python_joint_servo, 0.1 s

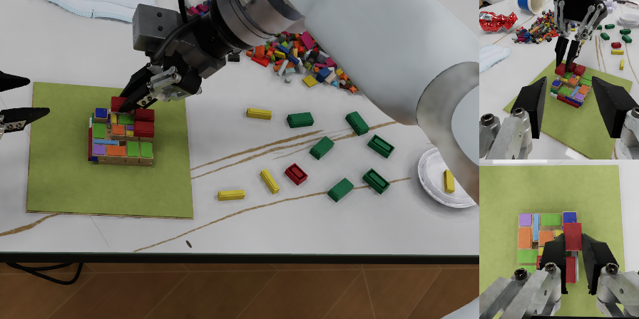R joints 49 58 -106 54 71 -2 -68, 635 -172 55, 5 54 -84, 100 -9 1, 16. L joints 11 -53 18 -99 -51 32 24, 576 -57 131, 41 -86 -31, -90 -43 0, 44. Camera -15 -13 854, 55 -28 -78, -16 -96 23
right.servo_j([0.855, 1.019, -1.852, 0.950, 1.236, -0.043, -1.189])
right.gripper.move(0.016)
left.servo_j([0.190, -0.927, 0.310, -1.724, -0.897, 0.567, 0.413])
left.gripper.move(0.044)

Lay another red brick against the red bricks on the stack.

right.servo_j([0.846, 1.012, -1.857, 0.963, 1.233, -0.038, -1.176])
right.gripper.move(0.011)
left.gripper.move(0.043)
